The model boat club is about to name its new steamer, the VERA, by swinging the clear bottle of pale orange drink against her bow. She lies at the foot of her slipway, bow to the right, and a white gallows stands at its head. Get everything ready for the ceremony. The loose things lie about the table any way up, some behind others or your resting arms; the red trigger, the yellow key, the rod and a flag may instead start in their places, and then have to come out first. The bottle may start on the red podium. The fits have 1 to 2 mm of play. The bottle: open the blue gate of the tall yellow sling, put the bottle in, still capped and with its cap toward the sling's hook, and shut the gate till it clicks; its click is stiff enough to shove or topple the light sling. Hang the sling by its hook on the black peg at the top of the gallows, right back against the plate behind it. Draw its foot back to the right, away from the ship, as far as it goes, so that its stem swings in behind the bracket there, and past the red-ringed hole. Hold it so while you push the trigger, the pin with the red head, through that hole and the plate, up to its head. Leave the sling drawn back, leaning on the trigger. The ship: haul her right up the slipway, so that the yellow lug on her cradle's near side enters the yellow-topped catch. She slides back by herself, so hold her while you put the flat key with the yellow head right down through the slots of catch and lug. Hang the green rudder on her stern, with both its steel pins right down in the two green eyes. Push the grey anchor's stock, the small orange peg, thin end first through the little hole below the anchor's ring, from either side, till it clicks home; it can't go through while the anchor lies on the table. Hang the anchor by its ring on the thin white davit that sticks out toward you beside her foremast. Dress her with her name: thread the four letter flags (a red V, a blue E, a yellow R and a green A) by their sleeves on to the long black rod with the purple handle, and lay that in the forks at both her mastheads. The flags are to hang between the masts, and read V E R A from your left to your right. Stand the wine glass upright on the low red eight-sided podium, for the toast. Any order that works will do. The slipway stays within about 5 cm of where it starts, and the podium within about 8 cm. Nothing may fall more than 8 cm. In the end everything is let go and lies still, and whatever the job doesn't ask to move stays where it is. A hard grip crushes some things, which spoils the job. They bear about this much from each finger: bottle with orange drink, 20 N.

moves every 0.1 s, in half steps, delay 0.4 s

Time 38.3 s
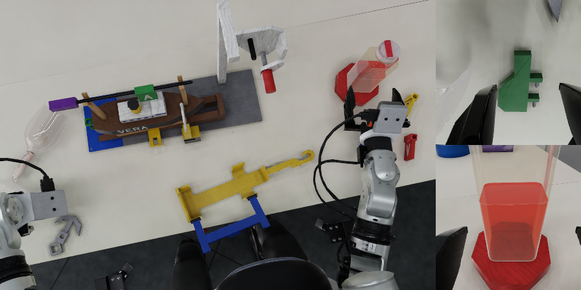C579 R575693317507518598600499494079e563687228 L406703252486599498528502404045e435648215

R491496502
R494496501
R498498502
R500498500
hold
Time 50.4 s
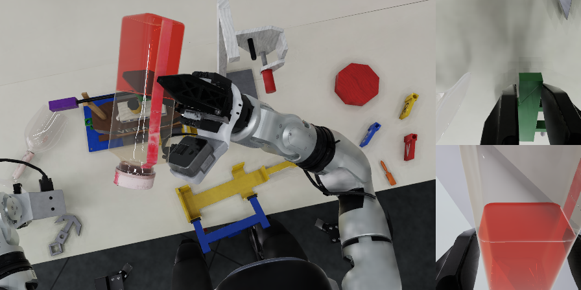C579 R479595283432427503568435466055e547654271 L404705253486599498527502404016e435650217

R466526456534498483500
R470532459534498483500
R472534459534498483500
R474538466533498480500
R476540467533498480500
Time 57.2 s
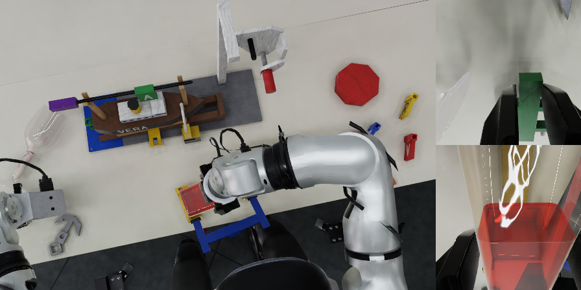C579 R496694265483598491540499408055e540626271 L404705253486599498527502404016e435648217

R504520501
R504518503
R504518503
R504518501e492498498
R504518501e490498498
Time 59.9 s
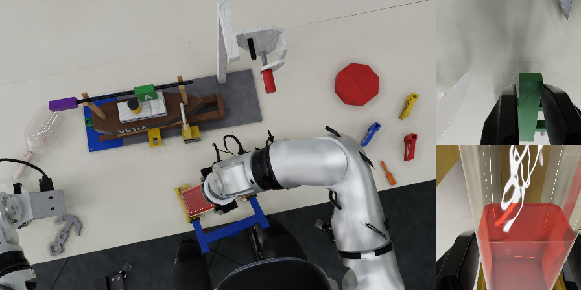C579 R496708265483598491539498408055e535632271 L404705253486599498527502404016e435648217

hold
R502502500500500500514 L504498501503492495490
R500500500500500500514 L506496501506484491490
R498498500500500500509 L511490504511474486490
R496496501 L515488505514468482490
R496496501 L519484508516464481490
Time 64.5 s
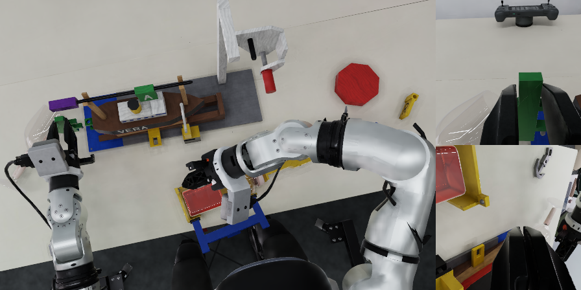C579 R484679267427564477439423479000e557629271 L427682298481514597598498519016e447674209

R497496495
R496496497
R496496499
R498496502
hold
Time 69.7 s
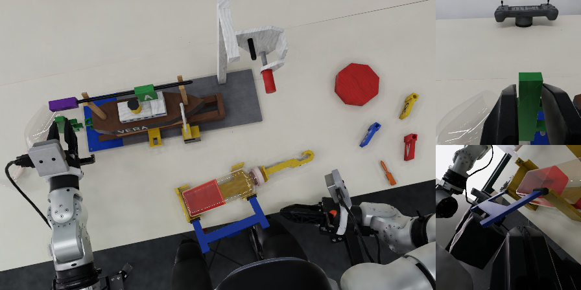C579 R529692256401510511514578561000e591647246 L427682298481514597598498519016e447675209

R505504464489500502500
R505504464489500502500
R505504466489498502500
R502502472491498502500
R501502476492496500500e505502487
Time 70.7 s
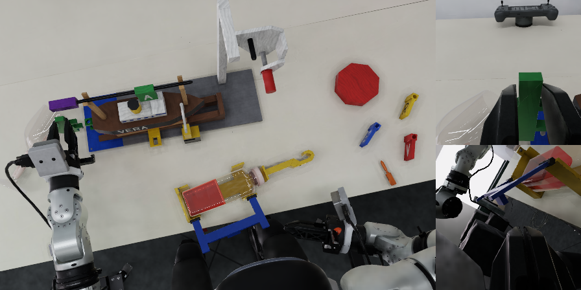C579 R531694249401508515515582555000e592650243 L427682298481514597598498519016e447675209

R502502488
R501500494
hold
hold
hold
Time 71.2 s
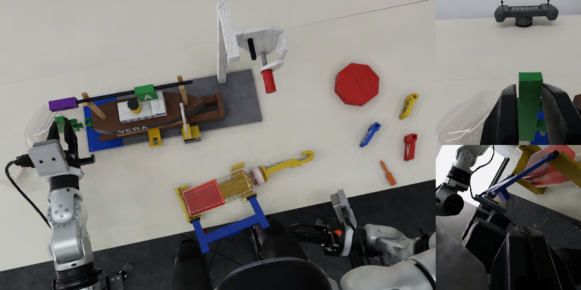C579 R531694248401509514515583554000e592649242 L427682298481514597598498519016e447675209

hold
L505498503
L511498504
L511500504
L513498505
L513498505
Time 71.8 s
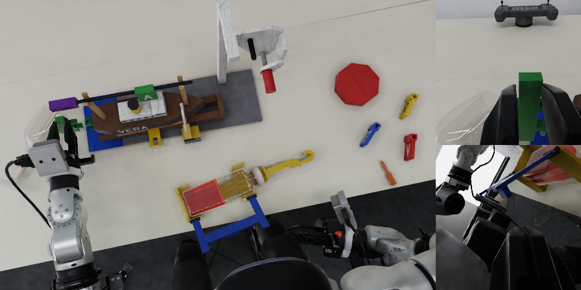C579 R531694247401509513515584553000e592649242 L428682298481514597598498519016e447675209

L513498505
L515498505
L517498506
L515498505
L509498504
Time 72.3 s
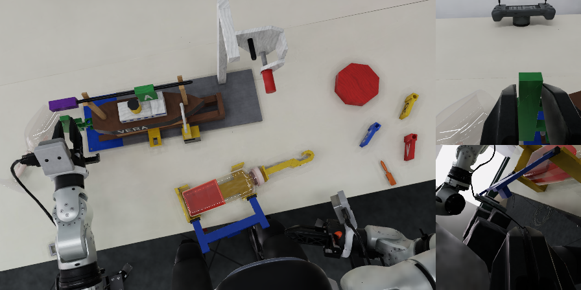C579 R531694247401509513515584553000e592649242 L430683298481515597598498519016e448675210

L504496503
L502498502
L502500502
L502502502
L500504502
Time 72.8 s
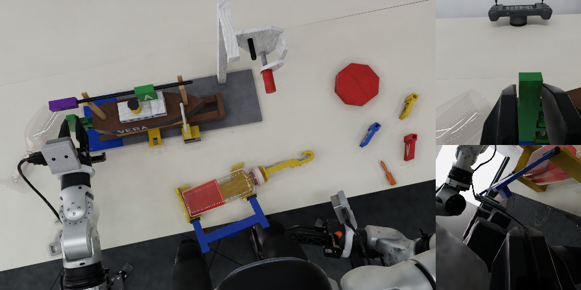C579 R531694247401509513515584553000e592649242 L432683299481515597598498519016e449676210

L500506500
L500506500
L500506500
L500510500
L500512500
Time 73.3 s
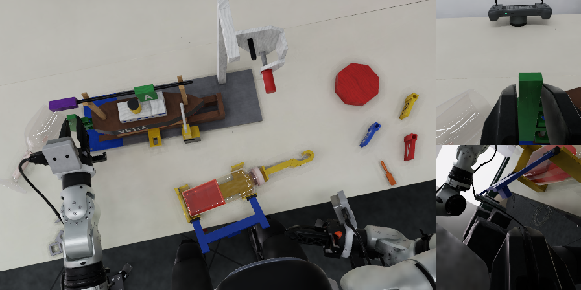C579 R531694247401509513515584553000e592649242 L433683299481515597598498519016e449676210

L500514500
L500518500
L500518500
L500512500
L500506500
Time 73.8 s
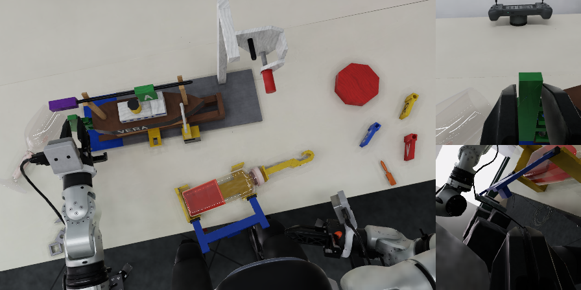C579 R531694247401509513515583553000e592649242 L433684299481514597598498519016e449677210

hold
hold
R487500501 L500502500500500498514
R474498505 L500502500502500498514
R456494507 L500502500500500500511
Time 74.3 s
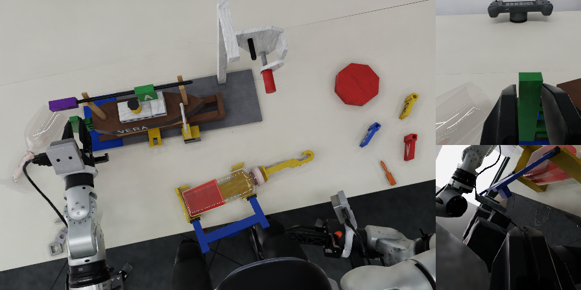C579 R531694247401509513515583553000e592649242 L433687299481514597598498519016e450677210

R443492509
R448480514
R459470518502496500500
R472460525507494497500 L502496490
R480454529509492494500 L504494480
R481456535511492494500 L506490469
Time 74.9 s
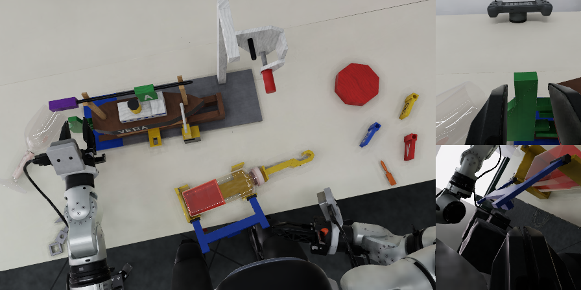C579 R523693249401510513515583553000e591650244 L433687299481514597598498519029e450677210

R477460540511492494500 L506486462
R474474546511492494500 L494496460499502504514
R475482552511492494500 L482506459496502509514
R476494556513490495500 L460516467488506520507
R477504563514492493500 L444524472484508527500
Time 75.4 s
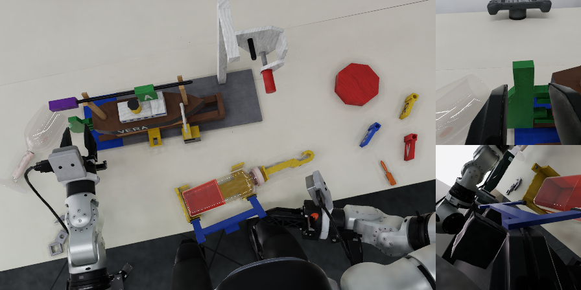C579 R518685255401513509516579560000e591644247 L434687295481515597598499519029e450677206

R479516561516492493500 L435528476479508532500
R479522561518492493500e480532527 L437530479477508534500
R482532556517492495500e479540522 L442526482477508534500
R485534554519492496500 L446526483475508534500
R489526545519494496500 L450522484475508534500
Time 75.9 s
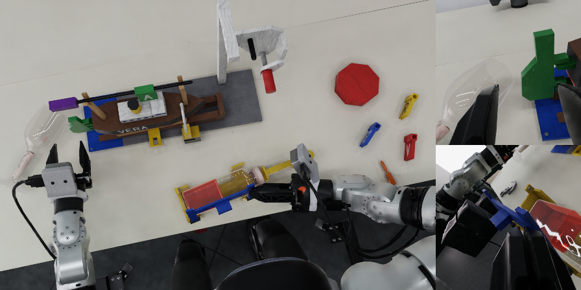C579 R513683265402518502514572568000e588643252 L428690288484521597598513513042e447673200

R495520534517496497500 L452520484475506534500
R495514525515498499500 L457520483475506532500
R493512523512498500500 L459520483473506533500
R494510519510500500500 L460516484473506533500
R496506518506502499500 L463516482471506533500
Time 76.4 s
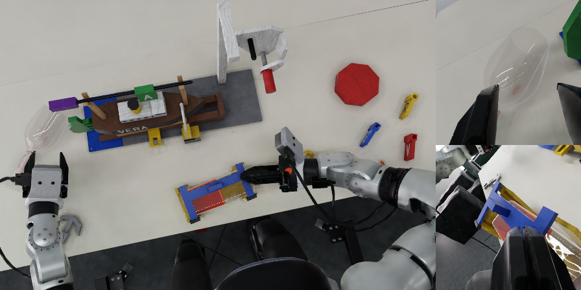C579 R510692273403522496512566574000e583650257 L417696284484534593592539501042e443668202

R497506514 L465516481471504531500
R498504512e501512494 L465516481471504531500
R498494510e506506493 L469512481472502529500
R498484512 L471510482474502525500
R500484512 L477508483479500522500
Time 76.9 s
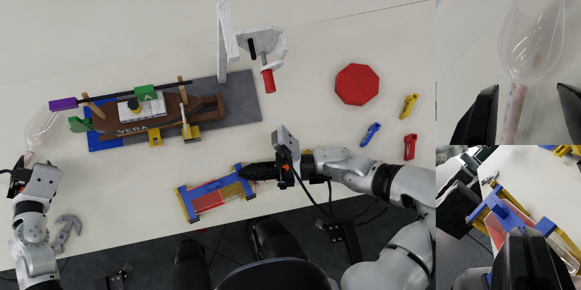C579 R509693274402521494509562578000e581652258 L409700281480548586579559485042e440663204

R496482511 L484504489489500514500
R494476511 L487500493494498507500
R493470513505502505500 L489496496
R493468515505502505500 L489496496
R491468514505502505500 L489496496
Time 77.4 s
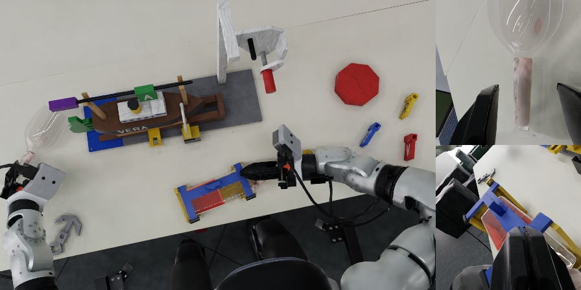C579 R510694274403525495512562577000e582652257 L405703278473558577566569471042e438660206

R491474514505502505500 L489496496
R493480513505502505500 L491496496
R493484515505502503500 L494496499
R493484515505502503500 L496498499
R493484513504502503500
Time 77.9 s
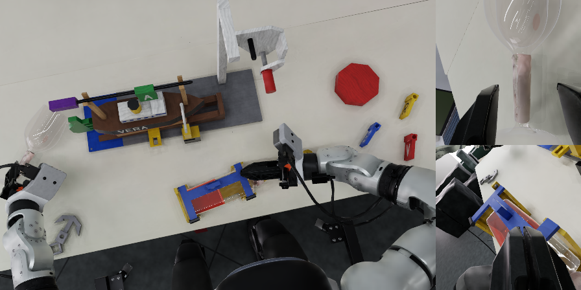C579 R510691274403524495512562577000e583651256 L404703278472559576565570469042e438660206

R493484513503502505500
R496486511
R496492507
R499496506
hold
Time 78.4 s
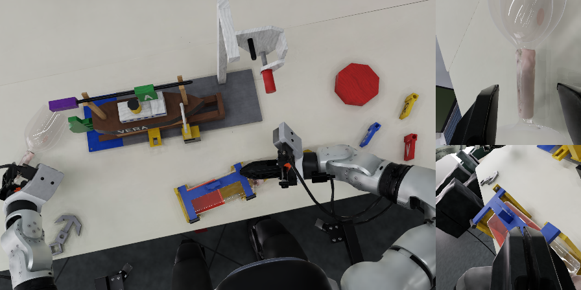C579 R510690275403524495511562578000e583650257 L403703277471559575565570470042e438660206

hold
hold
hold
L498506510
L494514517
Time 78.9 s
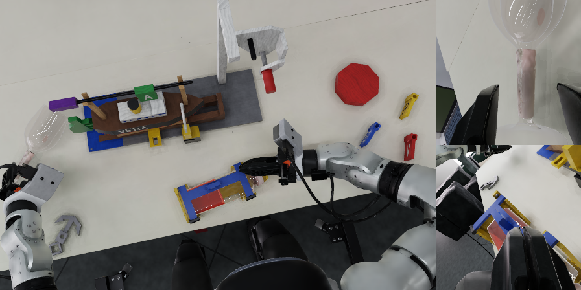C579 R509689276403523496511561578000e583650257 L403702277471559575565570470042e438660206

L490526527500502500500
L488536526
L490534520
L491530513
L497522505
L501516504
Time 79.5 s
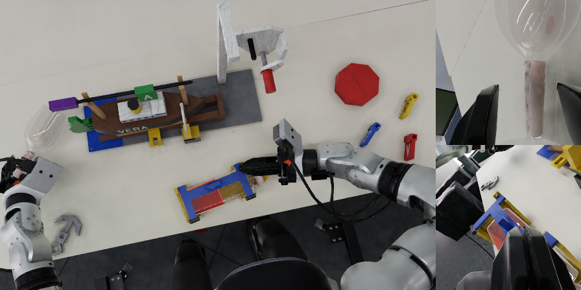C579 R509689276403523496511561578000e583650257 L402703282471557577565571472042e439662210

L504510501
L507506504
L507506504500502498460
L507506504500502498460
L505504503500502498473
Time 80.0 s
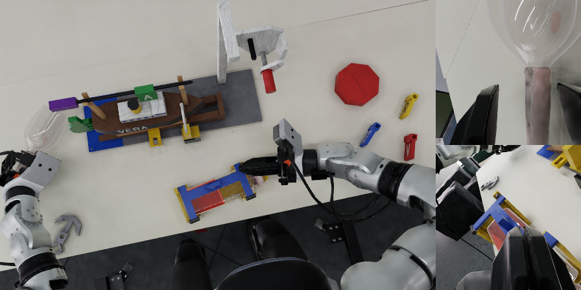C579 R509689276403523496511561578000e583650257 L400707284471558576565571471042e440664216

L504500503500502500487
L502500500500500500487
L502500500500500500487
hold
hold
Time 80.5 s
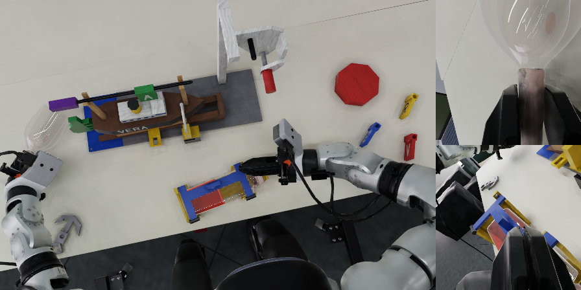C579 R509689276403523496511561578000e583650257 L400708284472558576565570470014e440664217

L500486500
L500470498
L500458500
L497450504
L497464504
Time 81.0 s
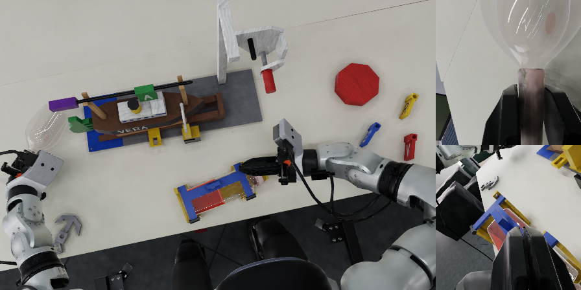C579 R509689276403523496511561578000e583650257 L401708285472559576564570470014e440664216

L498480502
L498490502
L496490501
L494490501
L494490501
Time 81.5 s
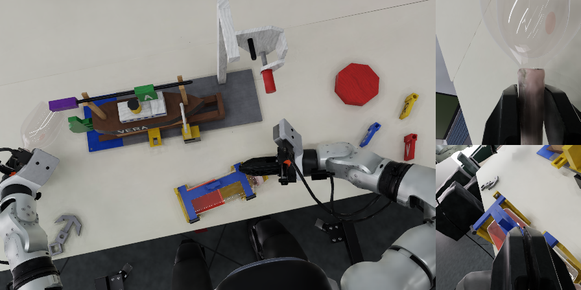C579 R509689276403523496511561578000e583650257 L401702284472559576564570469014e438661214

L496494501
L498496502
hold
hold
R481486502505502507540 L500492492506498493490
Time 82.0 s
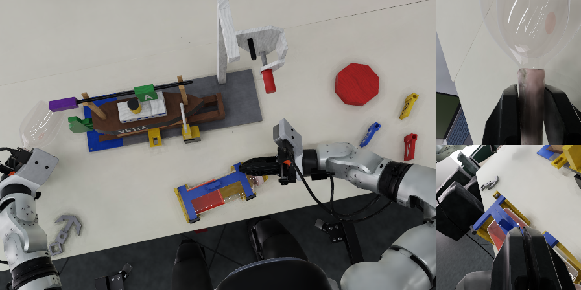C579 R509689276403523496511561578000e583650257 L401701284472559576565570469014e438661213

R462474504509504516540 L502486482509494486490
R442458502513506525540 L509478475515492477490
R435450499514508531540 L515470475520490471490
R449460498511506525536 L512472480519492477490
R450458494511506527520 L518466481523494478490
R445454489512506531506 L524462474525494477490
R457462489509504526500e478540496 L521466480522496480490
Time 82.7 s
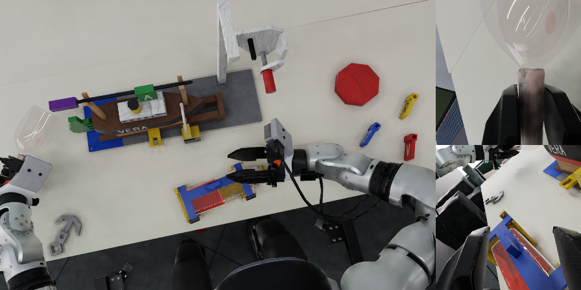C579 R502684277401513499507559581053e580653258 L401699280474558577572565476014e438660209

R460460496511504527500e472540496 L534458483528498481490
R453456501514504531500 L548456475533498480490
R461464502513504525500 L544468476524500484490
R487484505508504512500 L549462490526506491490
R502496502 L560466486526510493490
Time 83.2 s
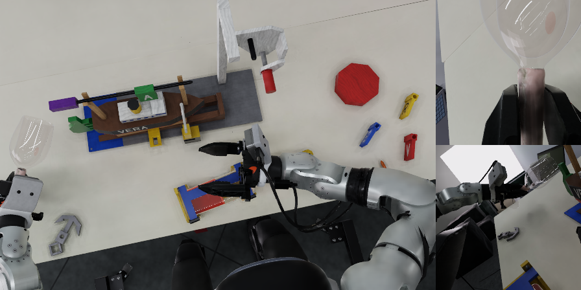C579 R490676275400491503498554584080e575661259 L405694274478551584583554489014e439658198

L572474478526512493490
L579472486525516497490
L584476491522518501490
L586482491518520502490
L587488493514522503490
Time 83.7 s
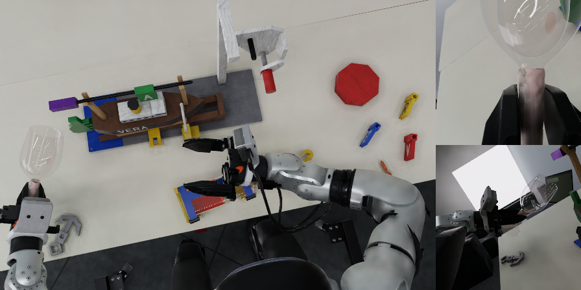C579 R485671275402479504493549587080e570666260 L416689268485538591588547495014e443658188

L593496497510524502490
L591500496508524502490
L592502499506524499490
L594504501505524497490
L594504501503524495490
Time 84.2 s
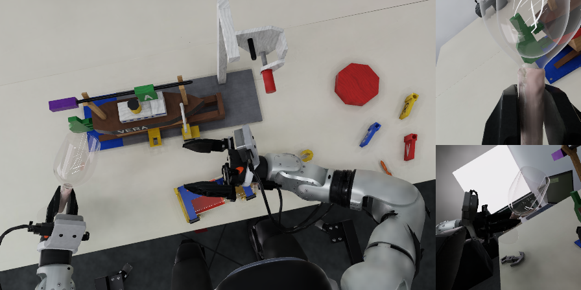C579 R485671275402479504493549587080e570666259 L433684267498524597587548490014e448660181

L593504503502524490490
L589506506500524488490
L580506506499520487490
L563508501498516489490e509520504
L553508499497512487490e512518502
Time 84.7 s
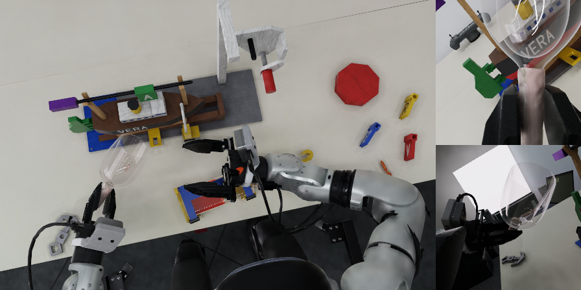C579 R485670275402478504492549587080e570666259 L452683268516519597584549477014e450661180

L547506501497510485490
L545504501497510485490
L539504500497508485490
L533504499497506487490
L531502498497506487490
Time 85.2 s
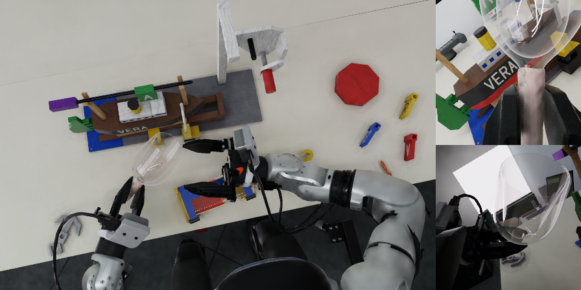C579 R485670275402478504492549587080e570666259 L465683270529517594584544467014e450664182

L529502498499506487490
L529502498499506487490
L529504498498504489490
L521504496498504491490
L517502495497502493490
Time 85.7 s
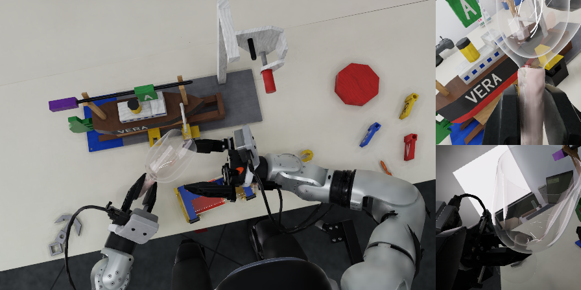C579 R485670275402478504492549587080e570666259 L470683271534516593584539462014e450666184

L513502495499502494490
L513502495499502494490
L511500494499502494490
L511502494
L509500494
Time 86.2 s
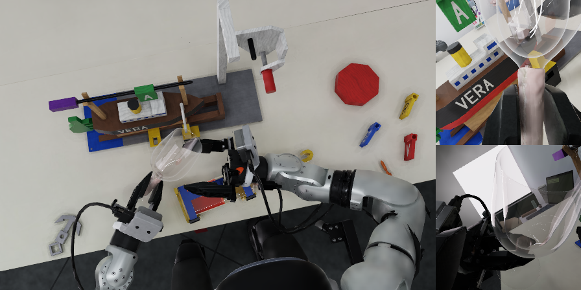C579 R485670275402478504492549587080e570666259 L473683272536515592585536461014e450667185

L507500495
L505500497
hold
hold
hold
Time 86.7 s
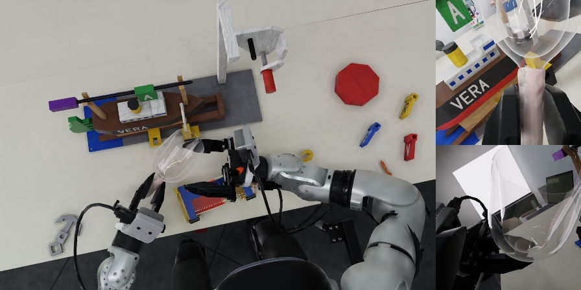C579 R485671275402479504493549587080e570666259 L474684271537515592585534460014e451667185

hold
R487498501
R477496503
R470496506
R473496505
R476498505498500500500
R480498506
